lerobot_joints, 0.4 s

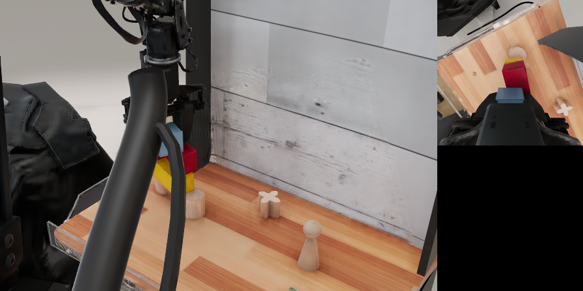R joints 21 13 16 2 61 -43, 304 109 110, -1 0 -100, 88 -47 -1, 30. Camera -129 -275 435, 70 50 -51, 58 -82 0
{"j1.pos": 21.5, "j2.pos": 13.4, "j3.pos": 16.3, "j4.pos": 2.4, "j5.pos": 61.5, "j6.pos": -43.2, "grip.pos": 54}

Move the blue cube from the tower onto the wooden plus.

{"j1.pos": 13.9, "j2.pos": 13.5, "j3.pos": 11.1, "j4.pos": 2.1, "j5.pos": 66.5, "j6.pos": -48.9, "grip.pos": 31}
